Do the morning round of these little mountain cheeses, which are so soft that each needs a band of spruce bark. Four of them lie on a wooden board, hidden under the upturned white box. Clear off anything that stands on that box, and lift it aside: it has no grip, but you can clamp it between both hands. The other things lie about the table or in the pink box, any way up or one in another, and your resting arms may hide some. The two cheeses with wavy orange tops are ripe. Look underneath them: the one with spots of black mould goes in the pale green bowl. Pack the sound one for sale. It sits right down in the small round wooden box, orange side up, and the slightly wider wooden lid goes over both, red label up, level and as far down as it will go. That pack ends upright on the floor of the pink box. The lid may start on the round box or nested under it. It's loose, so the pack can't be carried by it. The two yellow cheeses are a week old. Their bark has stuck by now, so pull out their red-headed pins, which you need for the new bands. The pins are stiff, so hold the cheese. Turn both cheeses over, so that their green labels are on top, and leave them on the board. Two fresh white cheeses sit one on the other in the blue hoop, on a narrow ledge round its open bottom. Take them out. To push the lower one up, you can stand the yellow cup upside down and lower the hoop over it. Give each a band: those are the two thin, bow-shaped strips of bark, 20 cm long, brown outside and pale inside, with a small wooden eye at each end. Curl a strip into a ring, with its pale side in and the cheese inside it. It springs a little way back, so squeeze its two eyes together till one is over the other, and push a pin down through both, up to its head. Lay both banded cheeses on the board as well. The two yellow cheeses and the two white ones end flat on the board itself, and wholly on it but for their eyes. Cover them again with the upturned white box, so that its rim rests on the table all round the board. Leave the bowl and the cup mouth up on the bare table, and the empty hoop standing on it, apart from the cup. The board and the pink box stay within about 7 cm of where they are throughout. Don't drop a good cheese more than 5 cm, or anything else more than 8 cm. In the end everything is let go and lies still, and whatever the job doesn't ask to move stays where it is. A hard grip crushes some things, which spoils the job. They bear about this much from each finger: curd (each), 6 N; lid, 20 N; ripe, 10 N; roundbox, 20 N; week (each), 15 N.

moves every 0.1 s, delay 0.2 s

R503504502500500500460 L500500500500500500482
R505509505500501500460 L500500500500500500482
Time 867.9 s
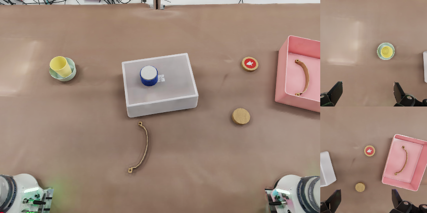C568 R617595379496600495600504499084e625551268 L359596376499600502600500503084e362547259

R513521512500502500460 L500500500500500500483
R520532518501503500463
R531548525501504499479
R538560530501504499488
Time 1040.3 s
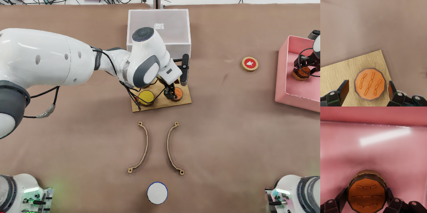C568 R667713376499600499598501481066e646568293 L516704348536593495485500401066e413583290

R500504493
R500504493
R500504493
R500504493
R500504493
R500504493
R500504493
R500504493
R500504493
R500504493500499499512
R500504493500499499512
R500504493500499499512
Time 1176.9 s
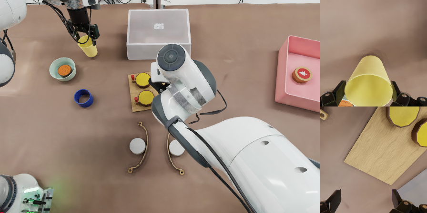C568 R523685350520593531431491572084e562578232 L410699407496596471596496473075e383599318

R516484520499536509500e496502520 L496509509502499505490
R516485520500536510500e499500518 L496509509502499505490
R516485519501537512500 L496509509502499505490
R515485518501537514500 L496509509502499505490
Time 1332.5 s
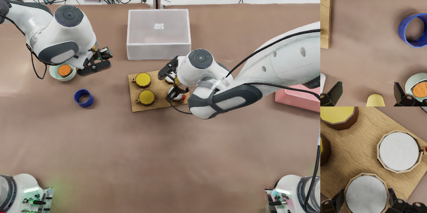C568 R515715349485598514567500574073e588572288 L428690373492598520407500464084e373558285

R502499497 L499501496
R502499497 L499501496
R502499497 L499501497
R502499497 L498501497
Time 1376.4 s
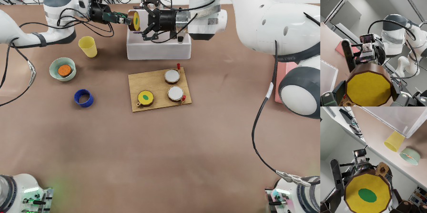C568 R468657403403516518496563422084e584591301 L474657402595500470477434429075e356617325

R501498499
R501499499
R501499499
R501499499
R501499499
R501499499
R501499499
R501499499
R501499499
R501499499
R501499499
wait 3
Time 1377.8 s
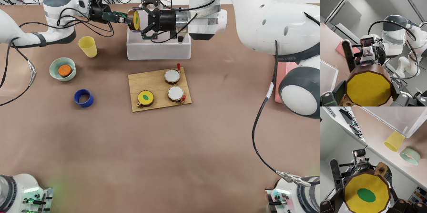C568 R468657403403516518496563422076e584590301 L474657402595500470477434429075e356617325

hold
hold
hold
hold
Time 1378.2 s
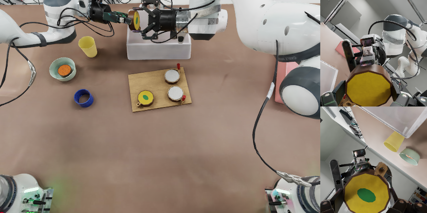C568 R468657402403516518496563422076e584590301 L474657402595500470477434429075e356617325

L499501500500500500509
L499501500500500500509
L499501500500500500509
hold
R499504498 L499497503
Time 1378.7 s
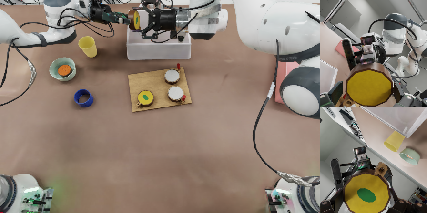C568 R469656403403516518496563422076e584590301 L474658401595500469477433429084e356617325

R499506498 L498497503
R499506498 L498497503
R499506498 L498497503
R499506498 L498497503
R499506498 L498497503
R504504498 L493498504
R509502498 L488499505
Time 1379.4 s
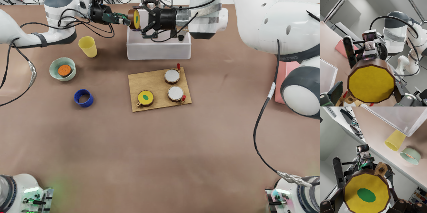C568 R468656402403516518496563422076e584589301 L474658401595500469477433429084e356617325

R518506492500499495500 L476503503500498504500
R526510484500498491500 L464507500501497508500
R524517476500496482500 L456514488501495517500
R520523470500495474500 L452519475501493525500
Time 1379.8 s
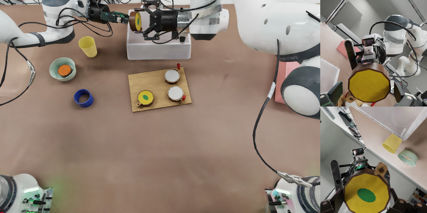C568 R471659402403519518498562422076e584588300 L471658403596501471479434428084e354615324

R512529466500494467500 L455523465502491534500
R505532463500494463500 L458525457501490542500
R500538461500494462500 L459528451501488546500
R499544460501494461500 L458529449501487549500
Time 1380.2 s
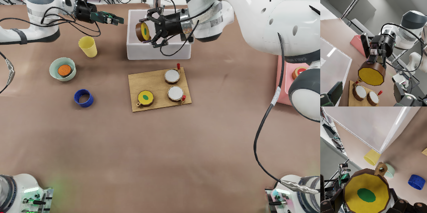C568 R477669393414550510525558422076e582583294 L458662402595522480500433426084e347599318

R499550461501493461500 L453532446501486549500
R500554463502493461500 L448533445502486549500
R500555468502493462500 L444533446502485548500
R498555472501492462500 L444532448503485547500
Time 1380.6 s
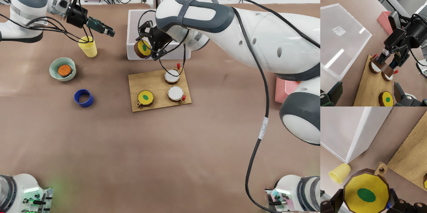C568 R477680381438578504549543424076e575582287 L451667392582556490532440427084e350576305

R495549480501492464500 L447528452503485545500
R492543488501492465500 L450525454504485543500
R490544492501493473500 L455520460504487537500
R489547492502494480500 L460517464504488532500
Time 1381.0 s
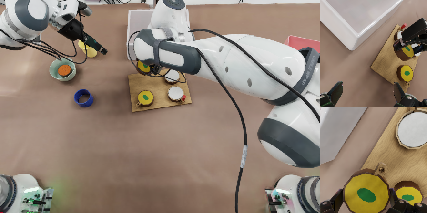C568 R479694368473596500567519428076e566589280 L437676379549587500564464432084e361559289

R491546496502495485500 L467513472503490525500
R494542498501496488500 L472511478503492520500
R494534501501497492500 L478508484503494515500
R494529504500497495500 L482507486502495512500
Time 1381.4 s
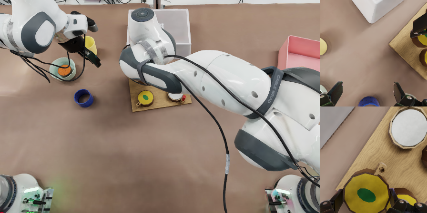C568 R478705364494600499572504431076e559601281 L427681369519598506578489439084e368554278

R494523504500498498500 L487504490501496508500
R495519504 L491502492501497505500
R496513504 L492501493501498504500
R495509504 L493500494501499503500
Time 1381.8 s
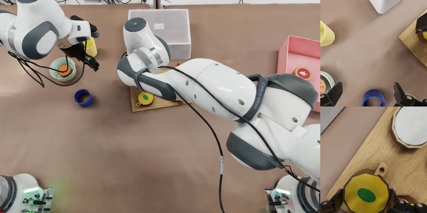C568 R478713364499600500573500432076e557608282 L423683367509599508582498442084e369553277

R495507504 L493500493501499503500
R494506503 L494500494
R494507503 L494500494
R494507502 L494500494
R495507502 L495500494
R495507502 L495500494
R495507502 L496499494
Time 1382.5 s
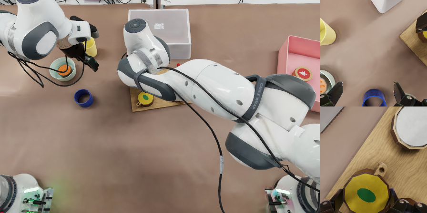C568 R478714364499600500573500432076e557609282 L423683367508599508582498442084e369553276

R495507502 L496499495
R495507502 L496499496
R495507502 L496500496
R495507502 L497500496
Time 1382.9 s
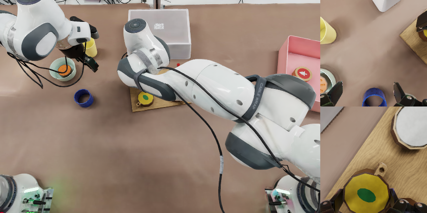C568 R478714364499600500573500432076e557609282 L422683366507599509582499442084e370553276

R495505501 L498500497
R495502500 L498500498
R496499499 L498500498
R497499498 L498500498
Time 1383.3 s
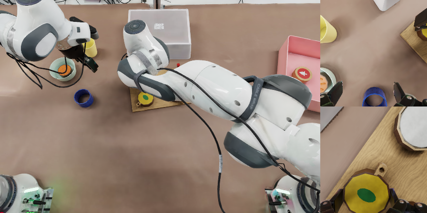C568 R477716365500600500574500432076e557612283 L422683366507599509582499443084e370553275

R497499498 L498500498
R497499498 L498500498
R497499498 L498500498
R498499498 L499500498
R498499498
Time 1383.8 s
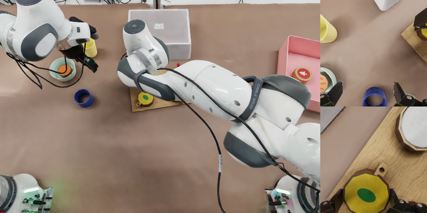C568 R477716365500600500574500432076e557612283 L422683366507599509582500443084e370552275

R498499498
R498499498
R498499498
R498499498
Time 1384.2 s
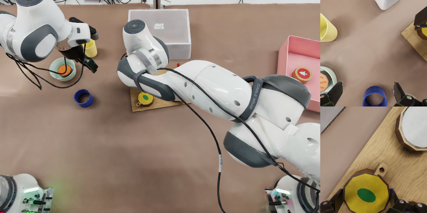C568 R477716366500600500574500433076e557612283 L422683365506599509582500443084e370552275

R498499498499499500508 L502501506500502499460
R498499498499499500508 L504502512501505498460
R499499498500500500508 L510504528502512495460
L516506544503518492460
R500496499 L525510566504526489460
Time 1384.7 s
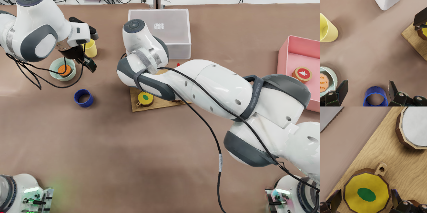C568 R476715365499600499574500433084e557612284 L422683366506599510581501441055e370553276

R500491499 L532515582504531485460
R501478499500499500500 L536520595504535483465
R501466498500498500500 L539523601504537481479
R504451499502488501500 L541523601504537480494
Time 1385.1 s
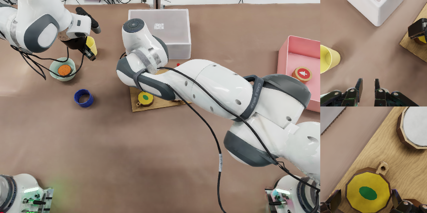C568 R476715365499600500574501433084e557612284 L426682380514598514564501423013e368557284

R506440499505479502500 L541521599504536479500
R514435502506470503500 L537516591503532481500
R521436501507464504500 L533513584503529482500
R531445505508461505500 L526509571502523484500
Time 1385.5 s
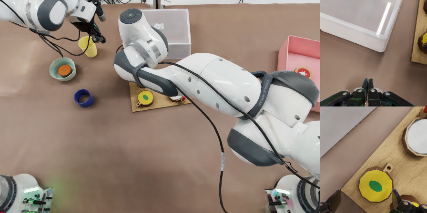C568 R475699370498600506584505446084e559604283 L436688407534594509528499404000e364577307

R538455508508459505500e528432481 L521507560502519486500
R548468513508459504460e532439487 L516507547502514489500
R554477520508459504460 L513506537501510491500
R562487529509459505460 L508504526501506492500
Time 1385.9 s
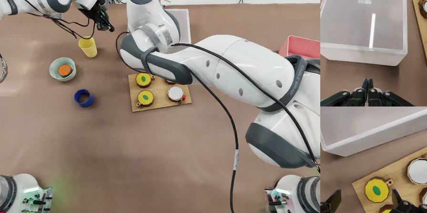C568 R481683377489598514598513484083e565590281 L443689423544590502506500400000e364595318

R566494534509459506460 L504503519500504493500
R567498537508459506460 L500502514500502494500
R566499537508459507460 L497502511499502495500
R563499537508459507467 L497502509499501495500
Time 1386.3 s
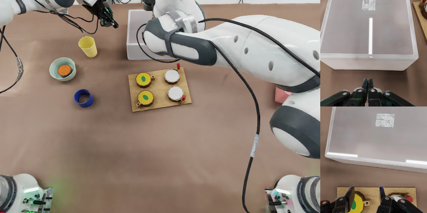C568 R499680392481596518595514527033e575582286 L446690427546589501502501400000e367602321

R561498538509459508483 L498502508499501495500
R559498538510459508495 L498503508499501495500
R557498539510460508500 L498503508499501495500
R551498538510460508500 L498503508499501495500
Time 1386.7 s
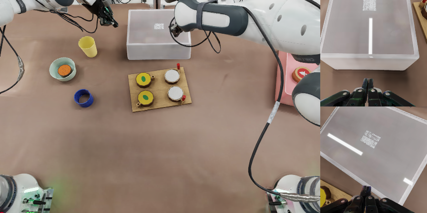C568 R520680408469594515574514565000e587580295 L445690428546589501502501400000e367603321

R544499538510459508500 L498503508499501495500
R533503535509460508500 L498504508499501495500
R525508532509462508500 L498504508500501495500
R519518531507469507500 L497503508500500496500
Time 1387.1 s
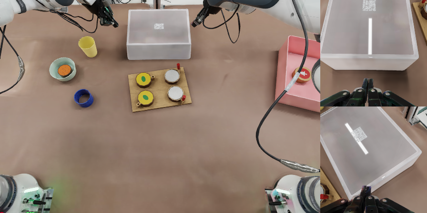C568 R537678419461591511546509589000e598581303 L445690428547588501501500400000e368603322

R516525531506475507500 L497500507500500497500
R505532522505479506500 L497497506
R495536513505481506500 L496496505
R488531505504485505500 L496497505
